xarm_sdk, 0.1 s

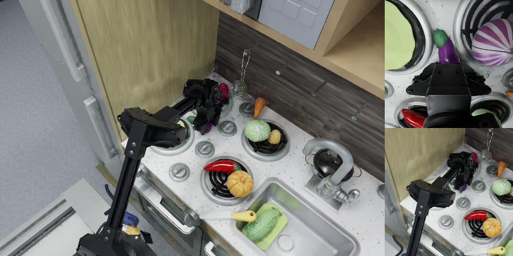R 407 144 17, 1 -1 -100, 100 -3 1, 36. Camera 24 -193 724, 40 42 -82, 73 -68 1
arm.set_servo_cartesian([407.1, 144.5, 17.1, 179.3, 0.5, 88.1])
arm.set_gripper_position(615)

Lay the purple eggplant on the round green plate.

arm.set_servo_cartesian([407.2, 144.0, 20.5, 179.3, 0.3, 87.9])
arm.set_gripper_position(0)
